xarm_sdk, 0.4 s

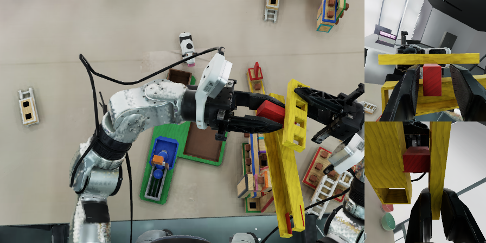R 288 -168 384, 33 90 28, 26 -37 89, 12. L 254 -129 397, -21 -95 21, -89 28 37, 34. Camera 78 5 928, 31 -1 -95, -2 -100 0
right.set_servo_cartesian([287.8, -167.9, 384.4, 72.6, -21.1, 166.1])
right.set_gripper_position(124)
left.set_servo_cartesian([254.1, -129.0, 397.3, 59.9, -64.9, 15.3])
left.set_gripper_position(356)

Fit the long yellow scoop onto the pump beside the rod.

right.set_servo_cartesian([287.5, -167.5, 384.2, 72.7, -21.0, 166.2])
right.set_gripper_position(0)
left.set_servo_cartesian([254.7, -129.2, 396.7, 60.4, -65.0, 15.2])
left.set_gripper_position(0)
